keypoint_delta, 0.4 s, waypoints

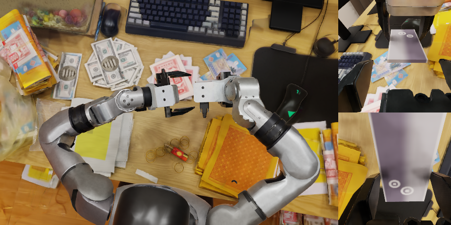R 135 791 227, -12 95 28, -6 -29 96, 54. L 51 766 215, 91 37 21, 10 30 -95, 77. Camera 944, 0 98 20, 100 0 0

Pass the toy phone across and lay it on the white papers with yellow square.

R500500500499497511501504488 L523515504497502504498506496
